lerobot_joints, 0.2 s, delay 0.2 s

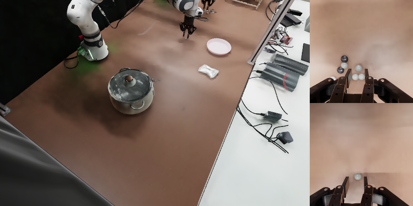R joints 28 49 25 -89 -26 132 -26, 462 -2 30, 0 -2 -100, 100 -4 0, 34. L joints 16 14 -21 -148 18 161 78, 440 474 33, 1 1 -100, -99 15 -1, 31. Camera 857 -1143 855, -28 47 -84, 85 52 0
{"right_j1.pos": 27.8, "right_j2.pos": 49.2, "right_j3.pos": 24.8, "right_j4.pos": -88.8, "right_j5.pos": -25.9, "right_j6.pos": 132.0, "right_j7.pos": -26.4, "right_grip.pos": 39, "left_j1.pos": 16.3, "left_j2.pos": 14.3, "left_j3.pos": -21.1, "left_j4.pos": -148.1, "left_j5.pos": 18.1, "left_j6.pos": 161.4, "left_j7.pos": 77.6, "left_grip.pos": 36}

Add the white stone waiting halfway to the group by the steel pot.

{"right_j1.pos": 28.2, "right_j2.pos": 50.9, "right_j3.pos": 24.2, "right_j4.pos": -88.2, "right_j5.pos": -26.3, "right_j6.pos": 133.6, "right_j7.pos": -26.2, "right_grip.pos": 38, "left_j1.pos": 14.5, "left_j2.pos": 17.7, "left_j3.pos": -18.7, "left_j4.pos": -147.2, "left_j5.pos": 21.0, "left_j6.pos": 163.5, "left_j7.pos": 75.4, "left_grip.pos": 35}
